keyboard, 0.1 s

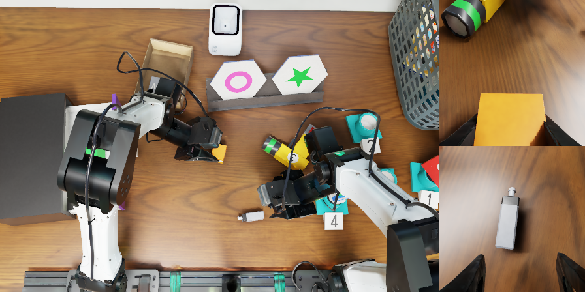R 135 841 149, -62 77 -18, -27 0 96, 49. L 6 865 284, 80 56 -24, -25 -6 -97, 39. Camera 900, 2 94 33, 100 -2 0

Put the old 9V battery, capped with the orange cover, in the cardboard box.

L> r1 x39
